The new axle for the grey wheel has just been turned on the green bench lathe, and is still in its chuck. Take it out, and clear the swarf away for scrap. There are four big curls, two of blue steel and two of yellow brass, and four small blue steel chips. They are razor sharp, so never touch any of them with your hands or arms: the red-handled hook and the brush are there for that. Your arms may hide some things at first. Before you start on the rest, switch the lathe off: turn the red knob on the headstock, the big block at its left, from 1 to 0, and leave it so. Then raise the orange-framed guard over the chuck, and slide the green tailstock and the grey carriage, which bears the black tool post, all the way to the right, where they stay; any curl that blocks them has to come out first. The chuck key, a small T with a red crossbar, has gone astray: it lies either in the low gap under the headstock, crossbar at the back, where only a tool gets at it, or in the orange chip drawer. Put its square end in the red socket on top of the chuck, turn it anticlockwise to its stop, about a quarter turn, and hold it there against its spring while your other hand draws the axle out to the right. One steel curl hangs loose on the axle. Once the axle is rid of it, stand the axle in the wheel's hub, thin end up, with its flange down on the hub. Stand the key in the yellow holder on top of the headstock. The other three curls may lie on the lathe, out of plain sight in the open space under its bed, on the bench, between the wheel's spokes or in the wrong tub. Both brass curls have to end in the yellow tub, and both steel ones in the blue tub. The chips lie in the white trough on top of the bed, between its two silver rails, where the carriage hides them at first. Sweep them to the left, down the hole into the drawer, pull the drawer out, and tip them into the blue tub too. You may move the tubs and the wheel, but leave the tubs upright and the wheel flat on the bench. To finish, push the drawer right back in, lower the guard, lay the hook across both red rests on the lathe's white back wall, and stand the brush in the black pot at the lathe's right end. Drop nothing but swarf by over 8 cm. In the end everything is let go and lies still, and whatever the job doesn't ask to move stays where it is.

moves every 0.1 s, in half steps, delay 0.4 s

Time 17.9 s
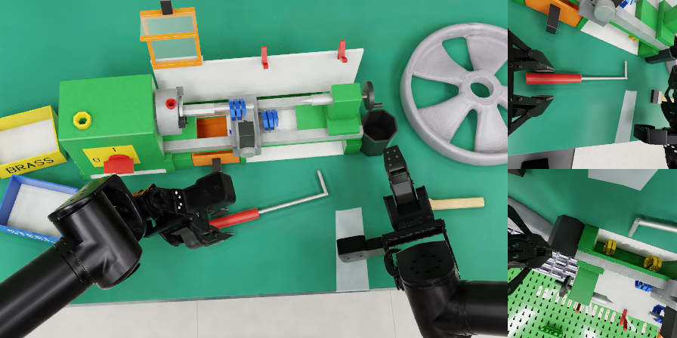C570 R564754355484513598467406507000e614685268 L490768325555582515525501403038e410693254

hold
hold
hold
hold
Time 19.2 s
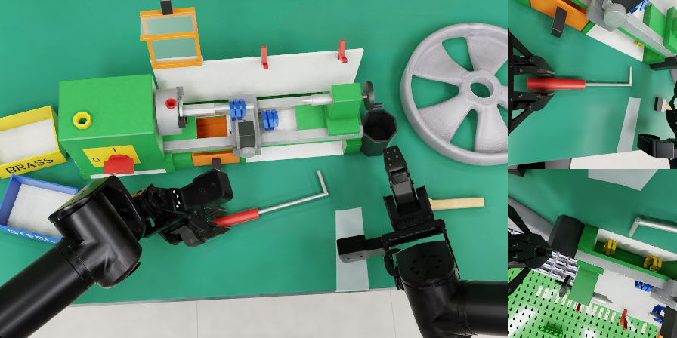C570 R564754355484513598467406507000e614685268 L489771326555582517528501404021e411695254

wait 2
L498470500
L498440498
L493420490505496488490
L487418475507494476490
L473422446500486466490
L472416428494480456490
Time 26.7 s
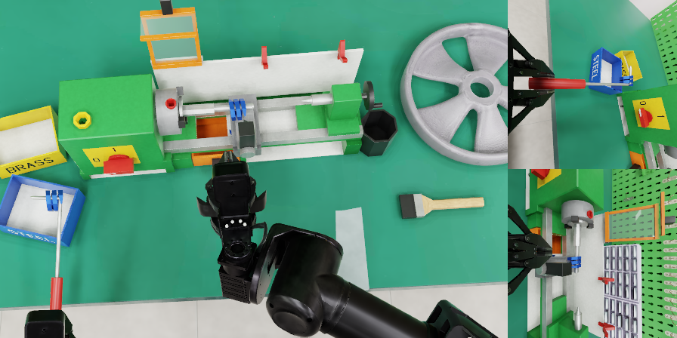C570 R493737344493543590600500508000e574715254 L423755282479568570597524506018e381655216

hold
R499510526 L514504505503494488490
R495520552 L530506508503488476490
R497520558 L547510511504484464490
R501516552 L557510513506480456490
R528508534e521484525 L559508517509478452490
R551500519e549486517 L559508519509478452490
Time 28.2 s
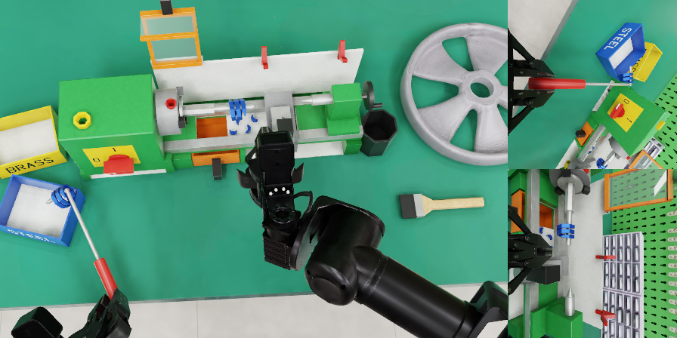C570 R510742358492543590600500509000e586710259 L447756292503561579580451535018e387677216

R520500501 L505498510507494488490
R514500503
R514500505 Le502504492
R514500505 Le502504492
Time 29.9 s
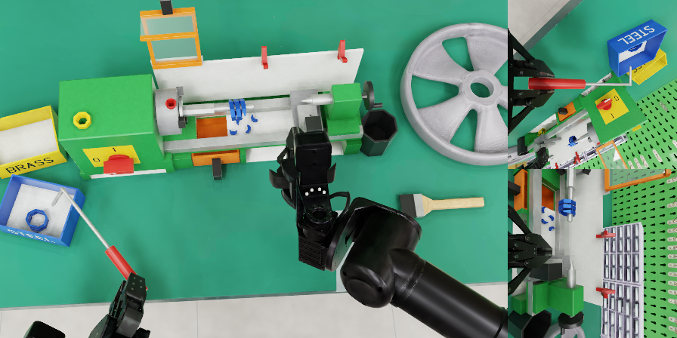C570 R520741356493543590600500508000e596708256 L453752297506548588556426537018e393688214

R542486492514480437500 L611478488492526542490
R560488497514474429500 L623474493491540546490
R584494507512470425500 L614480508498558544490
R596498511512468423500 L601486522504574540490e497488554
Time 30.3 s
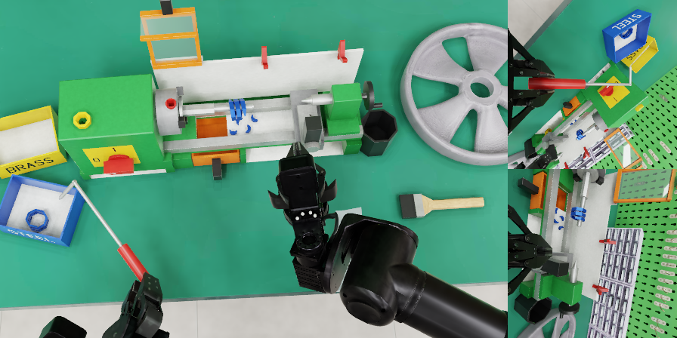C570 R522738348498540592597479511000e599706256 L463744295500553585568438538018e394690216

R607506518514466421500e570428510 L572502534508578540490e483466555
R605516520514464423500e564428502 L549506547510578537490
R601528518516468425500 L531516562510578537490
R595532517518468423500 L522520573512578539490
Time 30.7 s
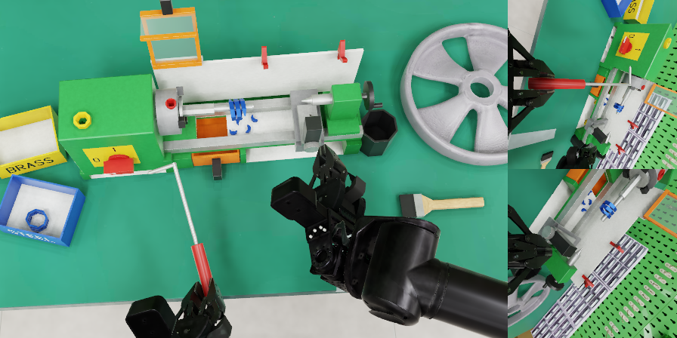C570 R536738348499532595569432524000e609696262 L488741293512559580594467510018e399696225

R573538514518474431500 L515528589504574542490
R555538513517482439500 L517530595496570544490
R526540505515488453500 L517522597488556539490
R508538502512492463500 L517520589480540537490
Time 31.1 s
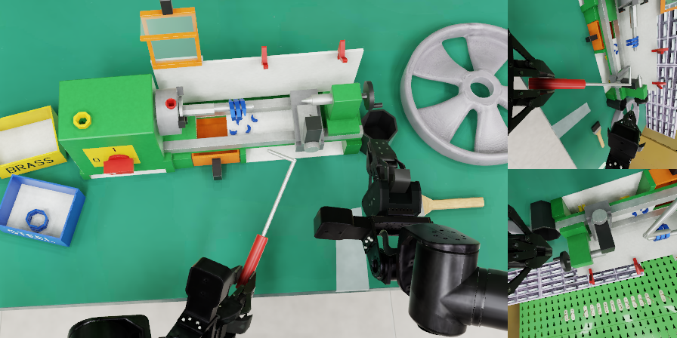C570 R556740353490522597515404523000e620683263 L500746299543563565587492451018e398689239

R498544500507494480500 L512520577482524527490e585482593
R496550500502498494500 L504522570485514519490e571486564
R496536496 L491534554489506509490
R494516496 L485534551
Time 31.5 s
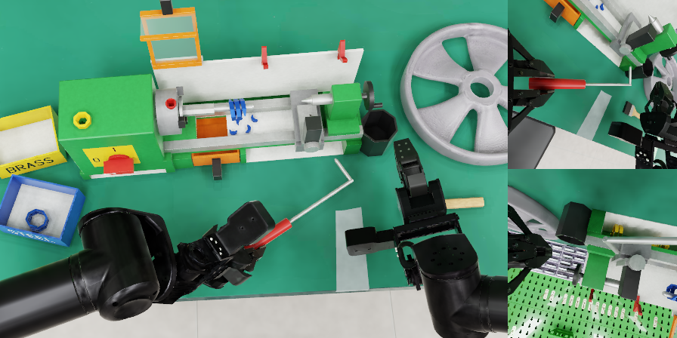C570 R567747355486514598473404510000e620680266 L504755314547581535553506415018e408683260

R496502500 L485526525
R496502498 L494508508
R496502498
R496502498
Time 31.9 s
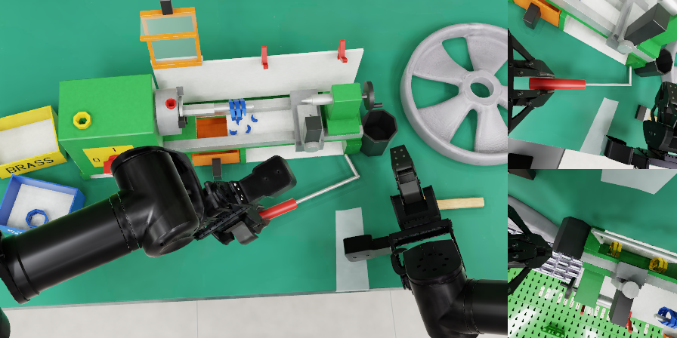C570 R567754355485513598467406507000e615684268 L505760326541589522543503410018e420681273

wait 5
L493500514
L488500527
L484498535498498500490
L486496533
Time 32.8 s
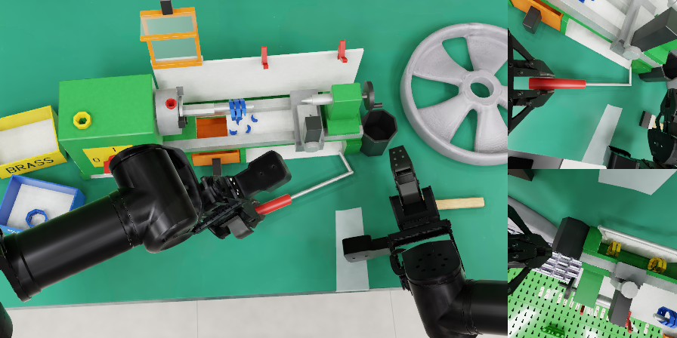C570 R566754355485513598467406508000e615685267 L504762328540589522544503410018e421681273

L484496535498500498490
L486496533
L495498518498492500490
L510498501500486500490
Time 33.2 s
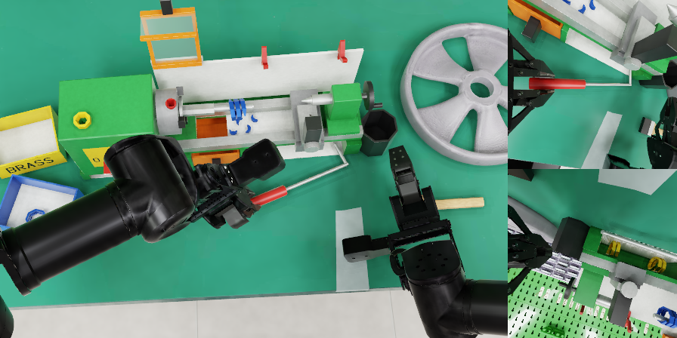C570 R566754355485513598467406508000e615685267 L502762333540589521544502410018e422680275

L527500477500476500490
L538502458498468498490
L549500449498464496490
L547502451498462498490
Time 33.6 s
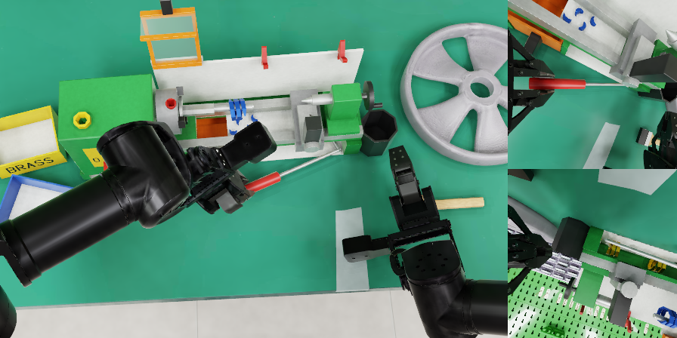C570 R566754355485513598467406508000e615685267 L500761339540589522547500412018e423679275

L553502455498464496490
L556502461498464496490e546572461
L556502465498462496490e554568461
L558504463496462496490
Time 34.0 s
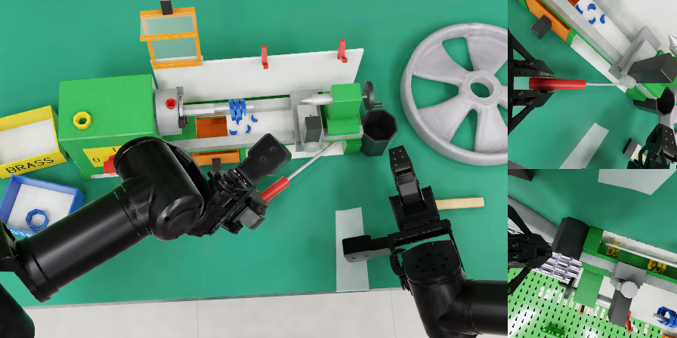C570 R566754355485513598467406508000e615685267 L506761332532589532568502427018e426688272

L544504472496470498490
L535504480496476496490
L516504493498486498490
L506504494
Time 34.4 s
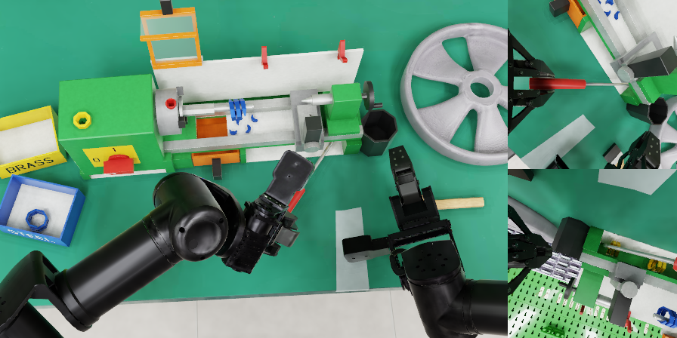C570 R566754355485513598467406508000e615685267 L516761326523589541586502449018e434700265

hold
hold
hold
L493498482502500502490
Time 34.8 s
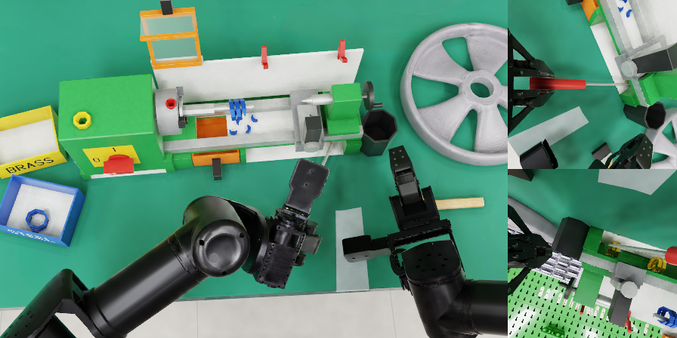C570 R566754355485513598467406508000e615685267 L522762323518589542592500461018e441706261

L486498465502500504490
L484500455502502504490
L484500455502502506490
L483502451502504506490
L479502449
L473502446500504504490
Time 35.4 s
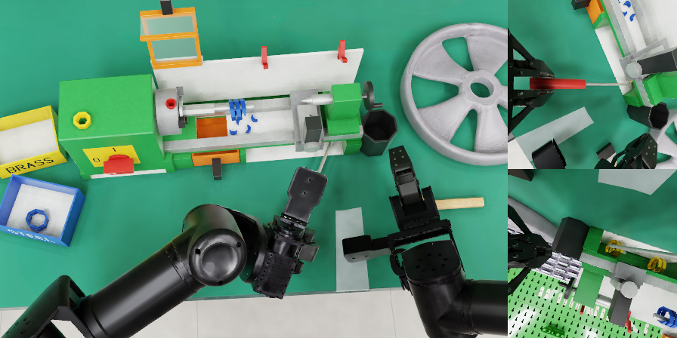C570 R566754355485513598467406508000e615685267 L520761319516589543592502462018e439707259

L471500446502506504490
L471492450504508506490
L467486452503510510490
L462466464507516514490
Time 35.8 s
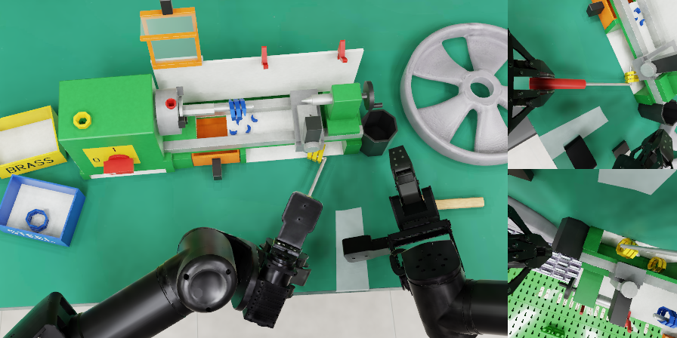C570 R566754355485513598467406508000e615685267 L516760310514589544591506460018e434709254

L453448475509522519490
L447438489507518512490e447454523
L438436497504510506490e433442520
L413450483500496502490
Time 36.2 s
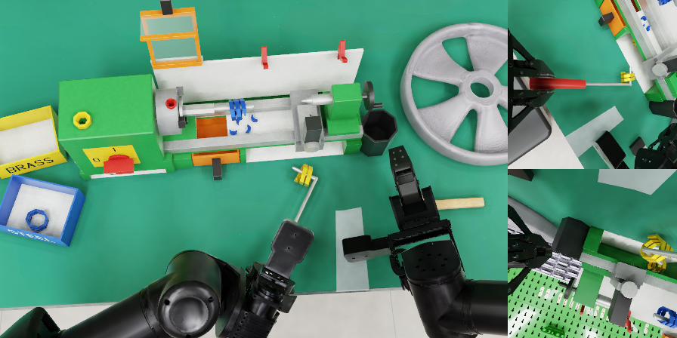C570 R566754355485513598467406508000e615685267 L509758300511588546588513455018e426708250

L396462468494484496490
L380470457488480497490
L374470457488478501490e395402438
L370470461486476505490e407386443
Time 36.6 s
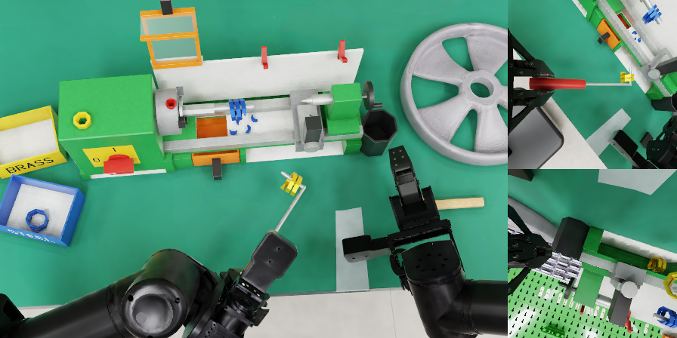C570 R566754355485513598467406508000e615685267 L497746296509588547583519447018e415699251

L366468466485476511490
L365466484487474515490
L364468492487474517490
L365470520491474520490
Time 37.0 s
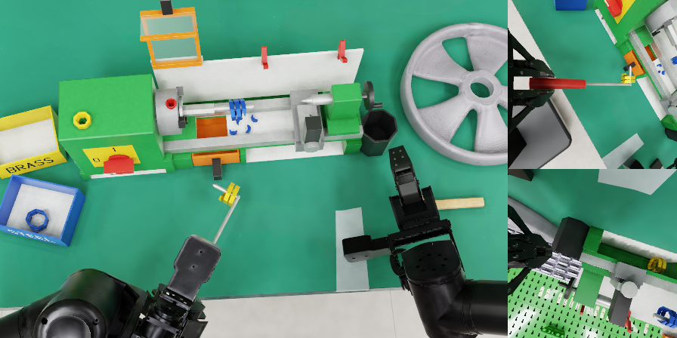C570 R566754355485513598467406508000e615685267 L473740287504592539590513458018e395684240

L366470541493474520490
L380474569497472514490
L391476590503472510490
L408480605508476502490
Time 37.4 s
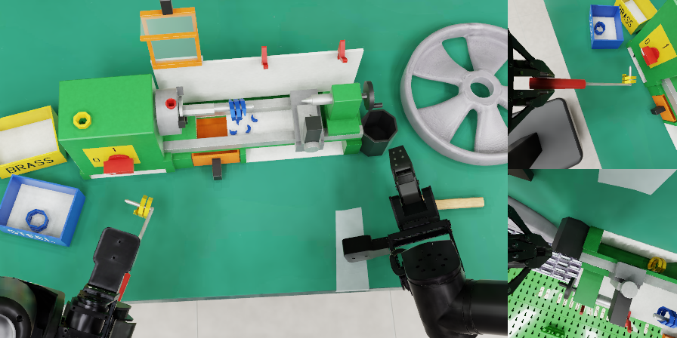C570 R566754355485513598467406508000e615685267 L446734283489596527595519473018e384664230

L418484612510478495490
L436486601511480491490
L451488585509484490490
L473504557506492494490
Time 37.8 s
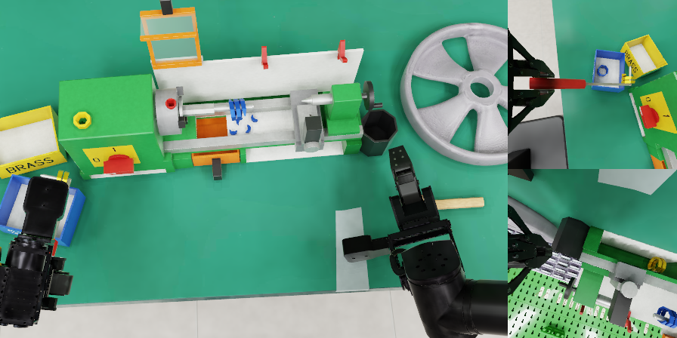C570 R566754355485513598467406508000e615685267 L422730297476595522596527491018e383659230

L484516533504494496490
L495514512
L498504502
hold
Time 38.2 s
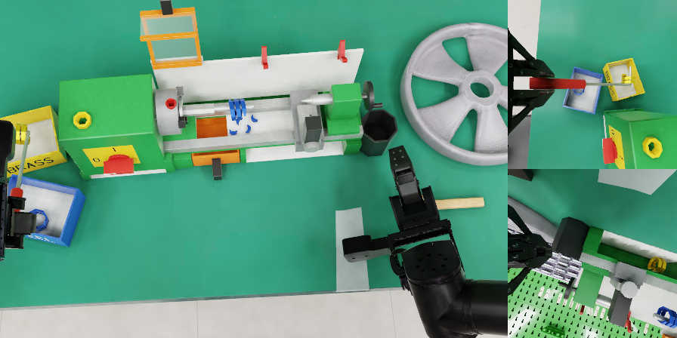C570 R566754355485513598467406508000e615685267 L410729315478594525598522504018e386663236

hold
L502502500503498484490
L502504502504494468490
L486504501502488458490
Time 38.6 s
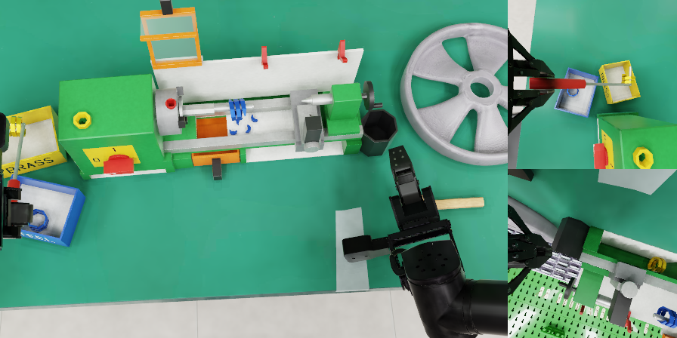C570 R566754355485513598467406508000e615685267 L408731318479594525598520506018e386664237

L488508501505486448490
L482510501507484448490
L480514499505484448490
L480520497507484446490
L478524497509482446490
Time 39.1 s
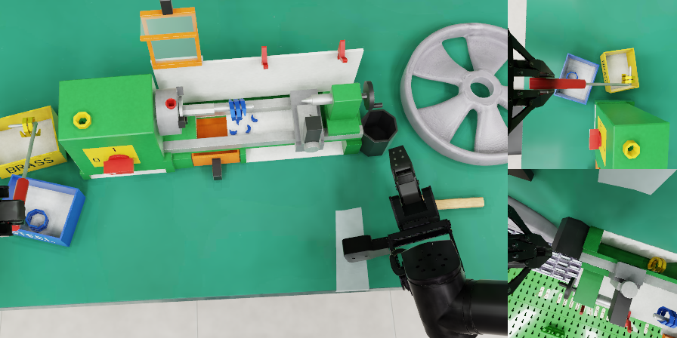C570 R566754355485513598467406508000e615685267 L411731319505596528599492510018e385662233

L473530488509484450490
L471536486509486452490
L475532487506488464490
L484526491504490472490
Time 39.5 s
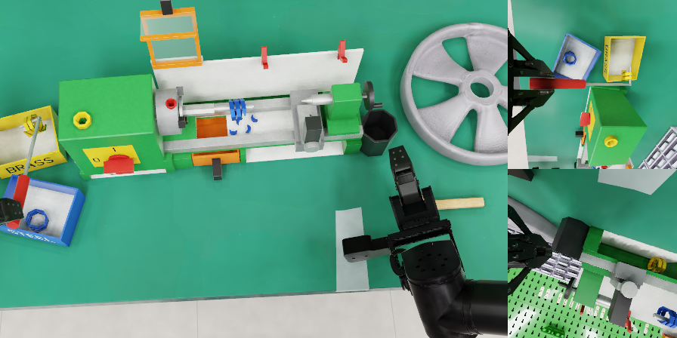C570 R566754355485513598467406508000e615685267 L409733320541583537585451517018e383659228

L492514494503496486490
L496510496
L500474500
L502444500
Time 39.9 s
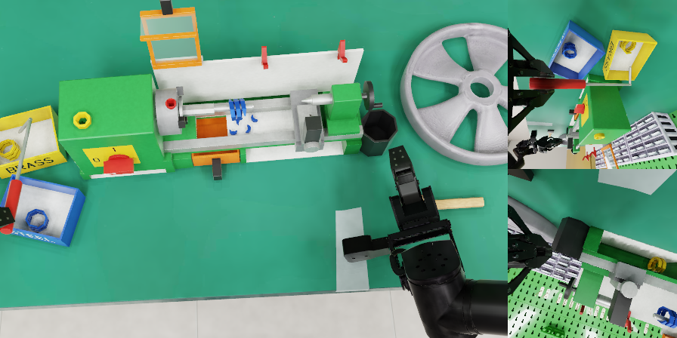C570 R566754355485513598467406508000e615685267 L405737319561564547563425519018e383661227

L509442515512504509490
L521458527521510513490
L548470531533516520490
L564472538543520524490
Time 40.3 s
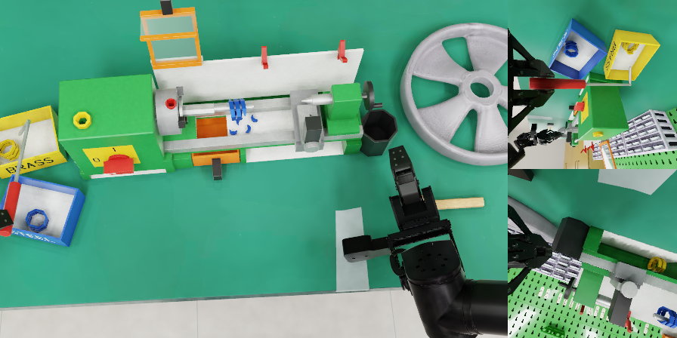C570 R566754355485513598467406508000e615685267 L405736318563561548560423520018e383661226

L597484513547528523490
L614494496551532519490
L626510467545532515490
L629518449539528510490
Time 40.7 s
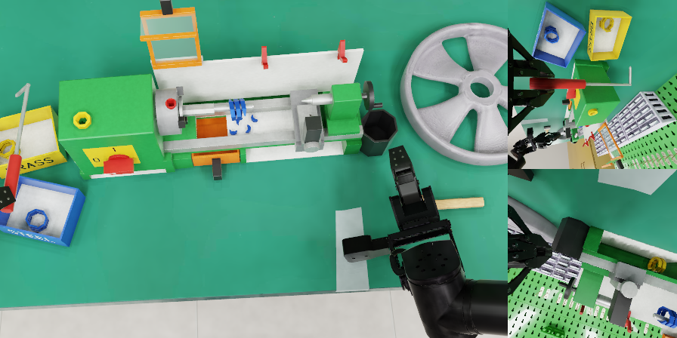C570 R566754355485513598467406508000e615685267 L410726326559558556570429500018e382654224

L624528437530522506490
L620534431524520503490
L618540428520518505490
L616542430514514505490
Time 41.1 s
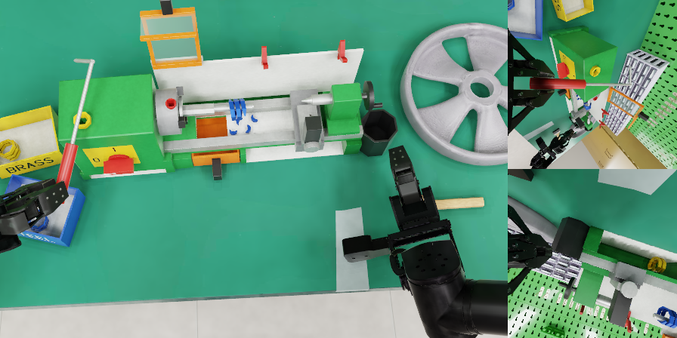C570 R566754355485513598467406508000e615685267 L432724326564545563575448460018e381651221

L612544432508510506490
L612546434503506510490
L613552442495504520490
L615554448491502526490
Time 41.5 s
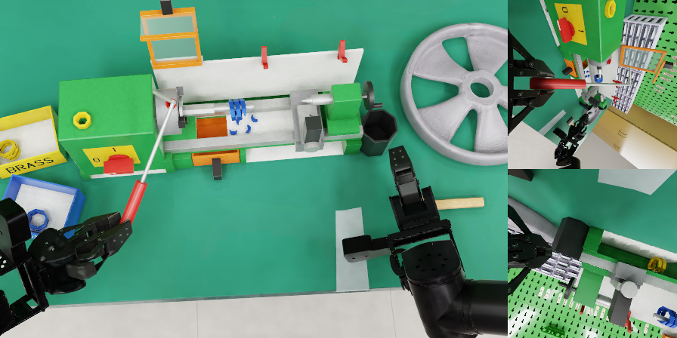C570 R566754355485513598467406508000e615685267 L456730313570537561572463441018e382658221

L610546474482496537490e543604518
L601548490473492545490e570630546
L568514506486496529490
L557504521484496529490e572580572
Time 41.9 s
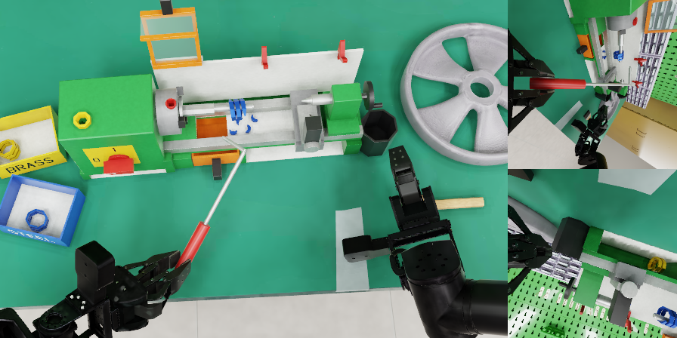C570 R566754355485513598467406508000e615685267 L478742301566547559574473439018e385671221

L544526533471490546490
L553518551480494535490
L541522560487494523490
L521534551491492514490
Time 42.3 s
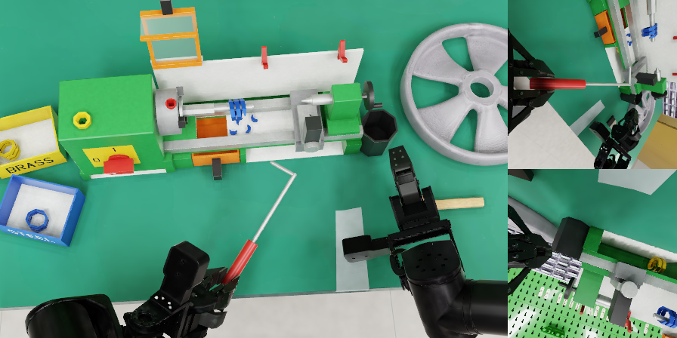C570 R566754355485513598467406508000e615685267 L493753298546572552583485446018e397691229

L519534547500494504490
L509522525
L504506504
hold
